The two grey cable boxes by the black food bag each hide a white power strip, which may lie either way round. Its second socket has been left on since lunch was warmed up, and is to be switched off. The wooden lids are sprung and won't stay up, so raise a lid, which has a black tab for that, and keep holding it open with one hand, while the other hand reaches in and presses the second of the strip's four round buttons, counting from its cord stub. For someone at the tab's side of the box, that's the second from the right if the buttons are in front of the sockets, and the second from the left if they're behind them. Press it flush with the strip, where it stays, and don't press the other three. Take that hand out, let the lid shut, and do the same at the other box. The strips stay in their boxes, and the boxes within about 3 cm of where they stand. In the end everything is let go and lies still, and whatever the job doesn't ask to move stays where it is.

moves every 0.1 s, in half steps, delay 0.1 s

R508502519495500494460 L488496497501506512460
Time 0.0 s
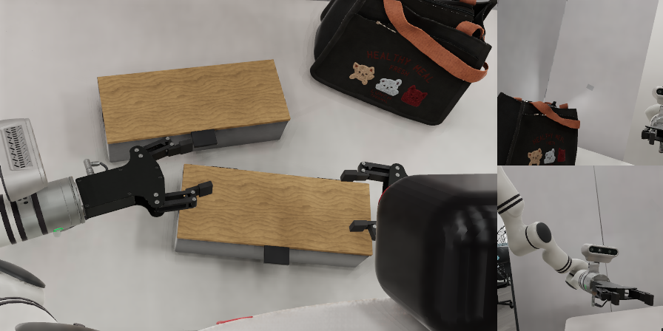C563 R560664318400500494494508599062e620636287 L515669329593501536535479409062e470634275

R517504540489500485460 L474490496500514526460
R522502548490500479460 L476488498503516532460
R522500546492502479470 L482490497503516534470
R519498540492504477483 L488496499501516534482
R517496536490506477500 L492498503503514534500
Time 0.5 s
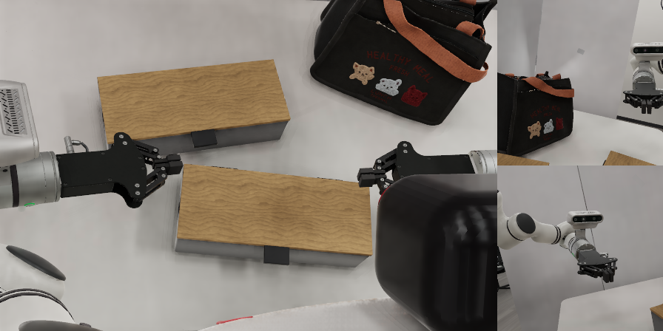C563 R565665327401514494497519598002e622633291 L509667328593525526529487405001e473634278

R512494527490504477500e504502494 L498502504503514536500e504502498
R510496523490504477500e511502493 L502506502503516536500e498502496
R514492523494508479500 L500508500505514535500
R512494519492508477500 L500510496503514534500
R507496509490506477500 L509514491505516533500
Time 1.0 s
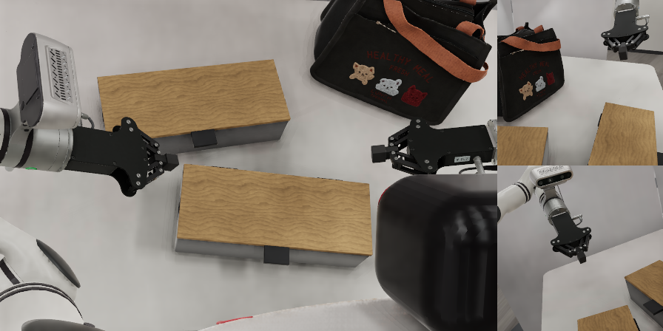C563 R569664334406534497508529595000e622634290 L508669328583554515519497402000e475634279

R504496504490506479500e509502491 L513518487507516535500e509508487
R502496500492506479500e515504485 L516522479507514533500e506514476
R508494503494508479500 L516524477510514529500
R504498498492508481500 L520530474510512525500
R501500492490508481500 L525530468512512523500
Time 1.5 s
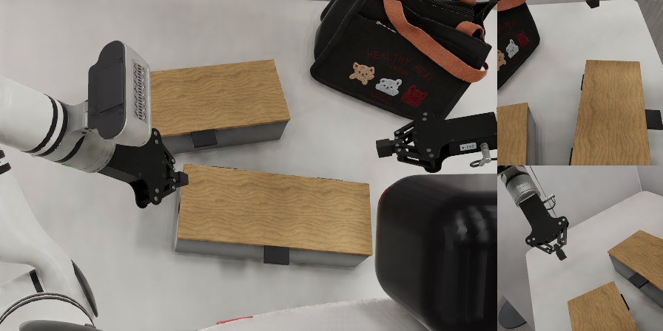C563 R570663335414551499521536591000e622634289 L511674324565576509505508400000e480637275

R497502486491508483500e513504485 L527534464512510519500e517524441
R495502486491506483500e521502484 L531534462513508513500e510524429
R501502486491508485500 L529536462515504507500
R499502486493508485500 L531536460516504503500
R496508480491506487500 L533536461514500497500
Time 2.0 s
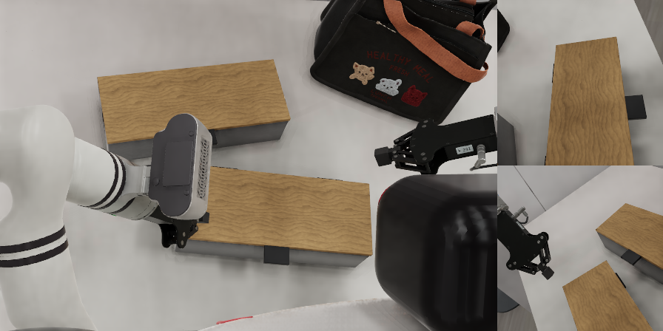C563 R570663331423564500534540585000e624635287 L519683315555583515494521403000e485642260

R494508477491506487500e519500488 L533536465517498493500e499500390
R494508477491506487500e527498486 L533540471515494491500e507492392
R499506482493506489500 L528542472513492489500
R497506484493506491500 L526540480511492487500
R495506484493504491500 L527538486507492487500e509484443
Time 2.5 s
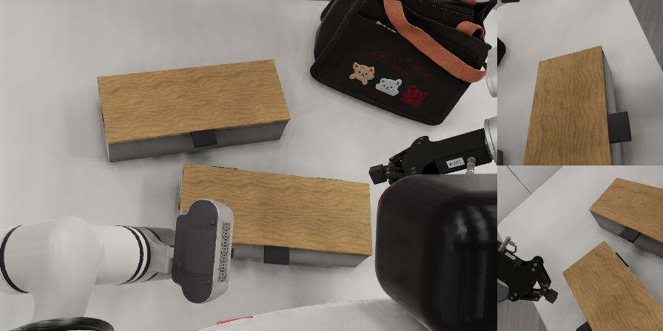C563 R568665326430572499543544579000e626635284 L528692308560576527496536407000e488641235

R493506485495502494500e528492496 L523530494507492489500e493486459
R495502492e541488493 L506518495502496494500
R506502498498502496500 L504516494500496496500
R502502496 L510516497502498494500
R498502494498502498500 L512518497502496494500e471490484
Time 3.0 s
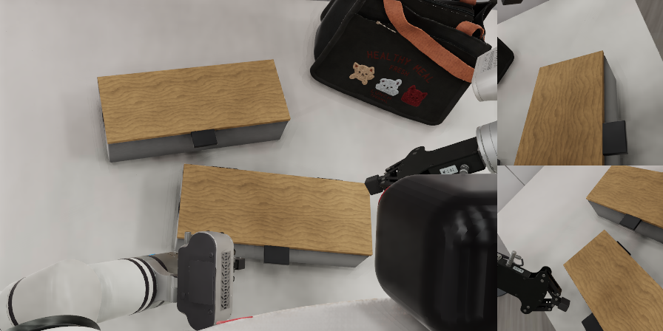C563 R567666323433575497547545576000e630634284 L533698306564569533502541409000e488638227

R498502494e526490498 L512512499502496494500e461490485
R498502494498500498500e530488498 L500514494
R504500500498502496500 L500514496500498498500
R500500498 L506510498e472494494
R498500496 L508510497500498496500e464492495
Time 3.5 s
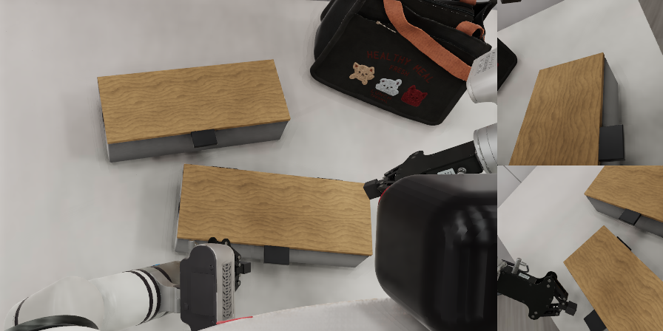C563 R567667322435576496549546574000e633633283 L535701306566566536506543410000e484637224

R500502496 L500510498
Re512494501 L496510498
Re512494501 Le490498499
Le490496497
L498502496
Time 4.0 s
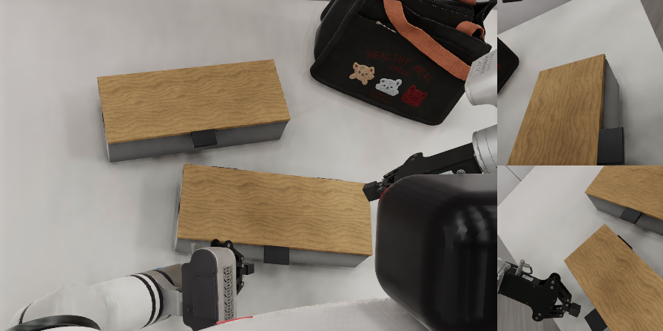C563 R567667321435576496549546574000e634632283 L536702306567565537507543410000e480636224

L500502496
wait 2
R497502494497504494500 L515514507502498496500
R495506490493506489500 L533528515502496494500
R493506487495506490500 L539526519501494492500
R491506485495506490500 L534518521503496490500e484506523
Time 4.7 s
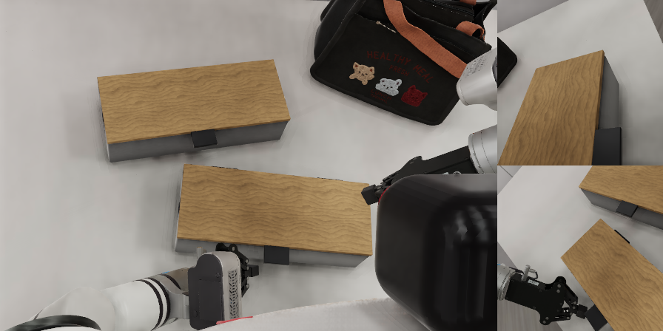C563 R566667320439579496554546571000e634632284 L540706307567563538509544410000e481637225

R487508483495506490500 L521488516501496490500e458498517
R485508483495508490500e502496506 L501460508497498490500
R482510480495508492500e504496504 L499438512499500488500
R485512485497508492500 L503432514497500488500
R485514487497508492500 L508430525497498488500e464496519
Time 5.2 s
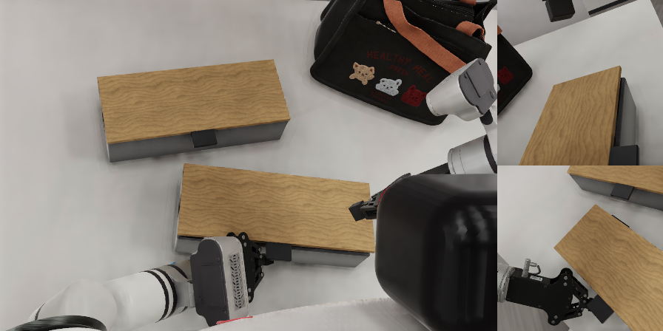C563 R563670315446584496563544564000e633632286 L543700310573557538517539410000e476637228

R481516486497508494500 L511430533499500488500e461498529
R485512491498506496500 L508444529501502492500
R485514493498506496500e502498502 L509446535501500492500
R485520493498508494500e502498502 L510444545499498490500
R488518497502506494500 L510444547499500490500
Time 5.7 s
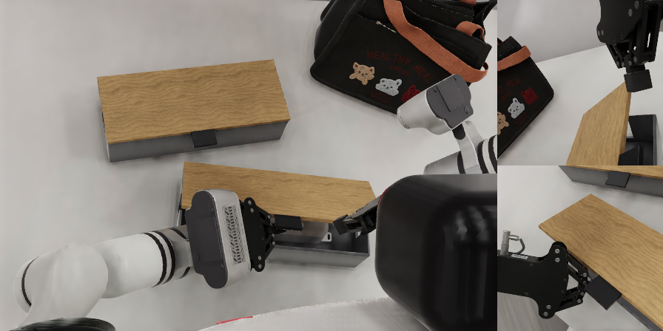C563 R559674312450587497570542558000e630634285 L545686318577552538522534409000e469637235

R486518501502506496500 L510450551499500492500e475500556
R482522501502508498500 L512456555499500492500e477498562
R484522501502508496500 L505464557500498494500
R488512499e504498502 L505476537
R490510503500504500500e510494505 L504484528500500496500
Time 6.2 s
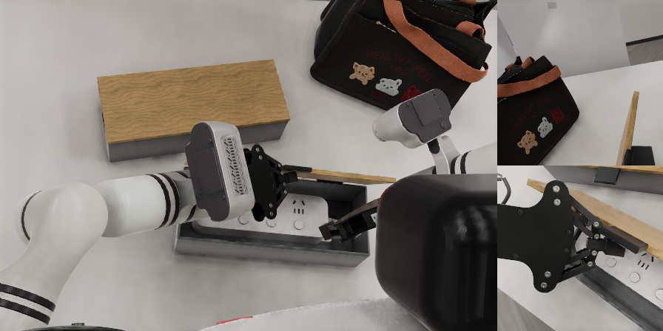C563 R556679312454589501575538554000e628635284 L547675330580547538526530408000e466637248

R496512506502504498500 L502488530498500496500
R496514504 L501488532
R494512503502504498500 L504488524498500498500
R494510502 L502490520e488492521
R496506502e511492507 L501492516500498498500e487492517
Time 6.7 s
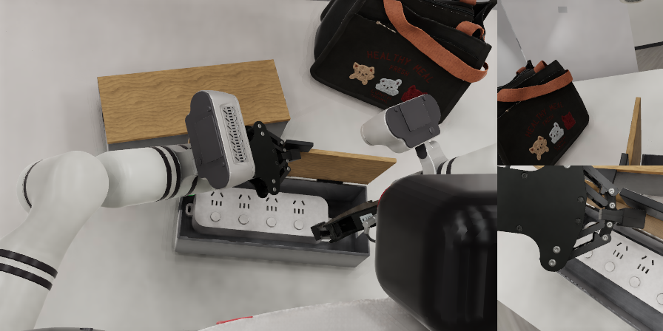C563 R554682313456589504577536552000e628635284 L547672337581546537527528408000e465637255

R496506502e515490509 L499496514
R502506504500502498500 L499496512
R500506502 L499496512
R498506502 L499494514500500498500
R498506500502502500500 L499496512
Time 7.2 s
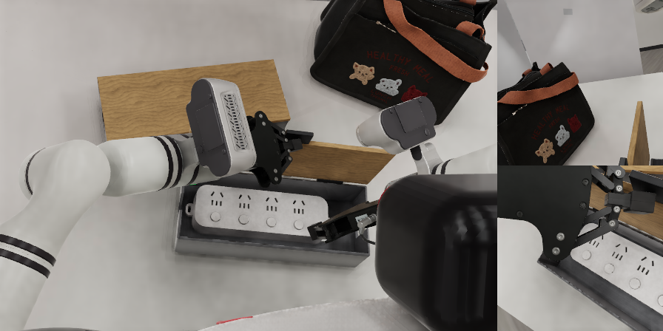C563 R553683313456590505578536551000e629634285 L547671340581545538528528408000e464636258

Re508494505 L499498508
Re507494509
hold
hold
hold
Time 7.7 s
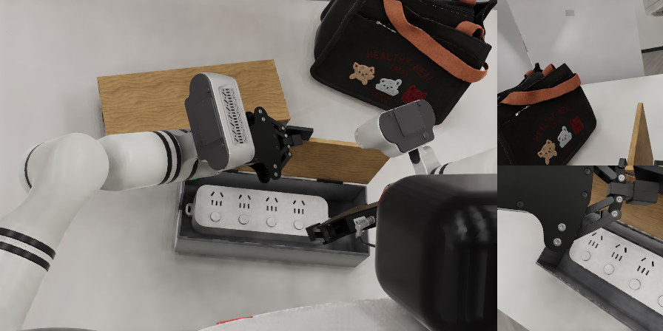C563 R553684313456589506579536550000e630634284 L547671341581544538528527408000e464636259

R485520515504502500500
R469542532508506503500
R474534524506506502500
R476536524506506504500
R471548532508504505500e497504492
R480540526506504504500e502500500
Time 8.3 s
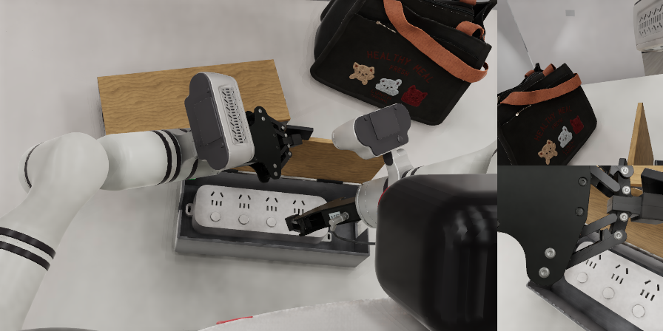C563 R547693319454588513580534550000e627636282 L547671341581544538528527408000e464636259

R481536531506504504500
R483550539506504504500
R484540525
R491530509
R496534502e508496505
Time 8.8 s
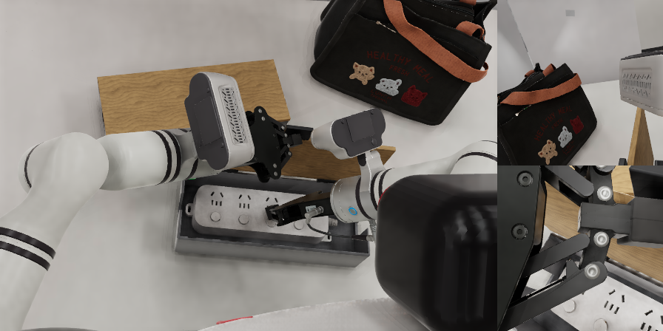C563 R543703327452586517580535549000e626637281 L547671341581544538528527408000e464636259

R498528498e511494509
R504514502
R502510502
R502514500500500502500
R502510500
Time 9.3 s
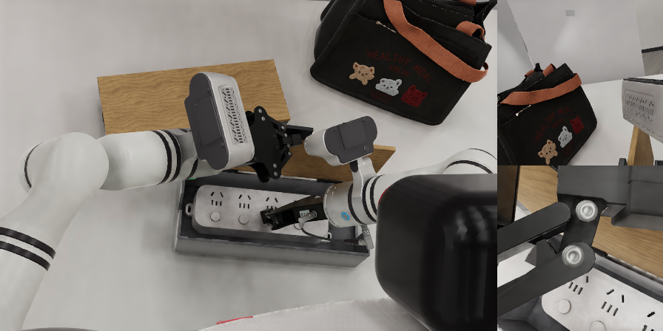C563 R542708327451585518579535549000e627636282 L547671341581544538528527408000e464636259

R504510496e513492511
R506482497500500500500e521488514
R508454499502500502500
R519442484501500510500
R535448461501500512500
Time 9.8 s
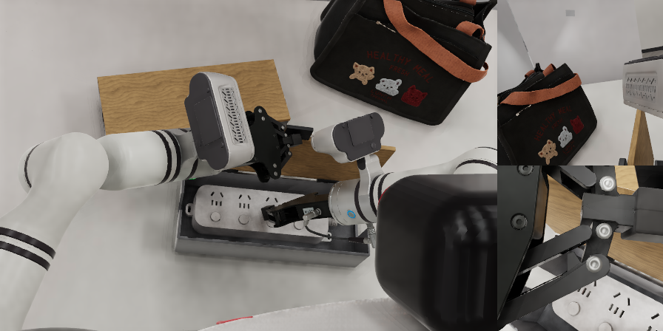C563 R542701326447583518578538550000e631634282 L547671341581544538528527408000e464636259

R554450448499502512500
R555444440499500514500
R539470463499500508500
R521498492e512496475
R504502500e497504490
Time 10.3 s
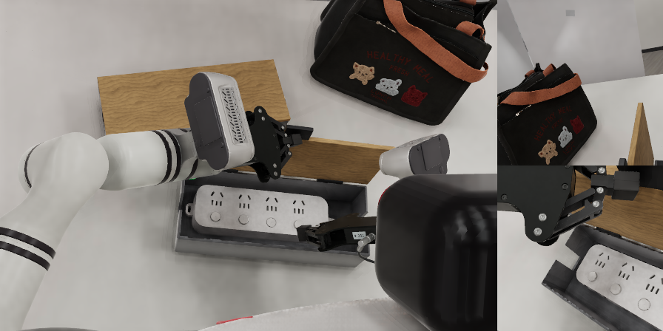C563 R551690315439577518573545551000e646629270 L547671341581544538528527408000e464636259

hold
hold
hold
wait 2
R505494486500502506500 L501502492492494497500
R510488473501502512500 L501506482486488495500
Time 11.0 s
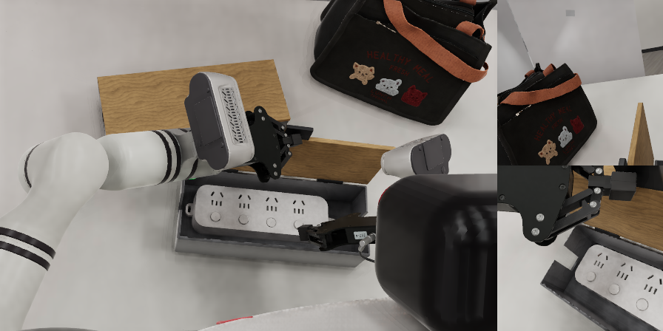C563 R551690315439577518573546551000e646629268 L547671341581545538529526408000e464636258

R515484469501502514500 L502514456489488493500
R518482471499502514500 L501520438487488493500
R513490483497502508500 L502514456490492495500
R513492487498502506500 L499514462492494497500
R509484485499500510500 L500522448490492495500e505494442
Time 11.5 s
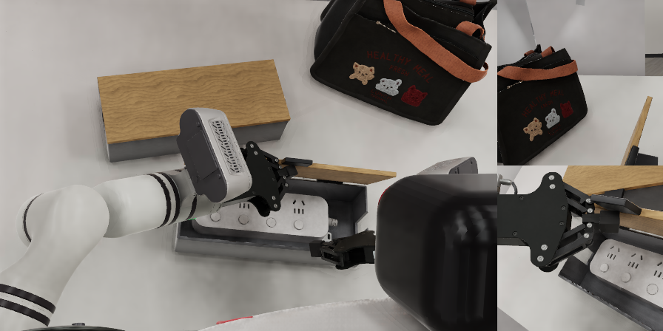C563 R554686309431570519568554550000e652625259 L546675331579546541539514409000e466637246

R511486485497500508500 L500524446490492495500
R511486491496502506500 L496530453490490497500
R508484495495502508500e513484489 L496538455488490497500
R508486497497502508500 L499538458488492497500
R508488503496502506500 L499544464488490497500
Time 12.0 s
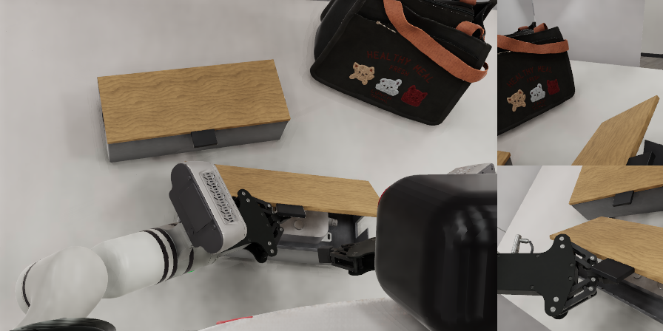C563 R555682305426565517564560548000e656620257 L545684318577548542545505411000e468636233

R507488509494502505500 L499554464486488499500
R505490510496500506500 L500544472488490499500e505496482
R503490516494500505500 L501540482488492499500e503498492
R500488526491502507500 L497548482486490499500
R495490534491502507500 L499548486484490501500
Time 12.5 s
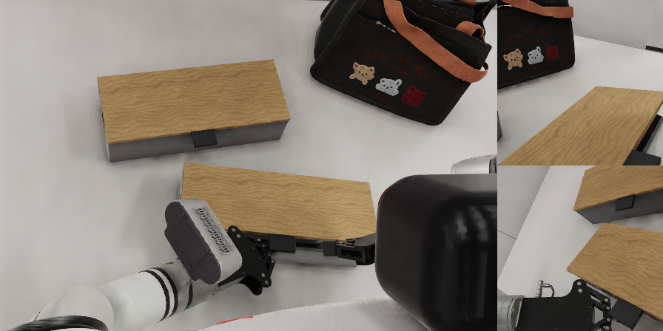C563 R556679308422561514560567543000e658618260 L544697311573553543553495415000e471635227

R491494533492502505500 L503540492484490501500
R487494541492502505500 L500532498490494501500
R484496543489504507500 L500528500492496501500e491502513
R482498547491504507500e475522536 L492506497490496501500e477496510
R478500544492504505500e473522536 L480488494490496503500
